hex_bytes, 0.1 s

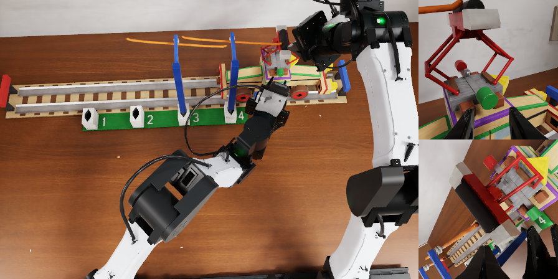R 182 630 475, -43 78 47, 52 63 -58, 0. L 165 738 444, 38 -4 92, 92 0 -38, 29. Camera 899, 0 93 37, 100 0 0

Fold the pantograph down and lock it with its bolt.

7FE8118107F97F47FBFFF7FF7FE7F8800800800B2D
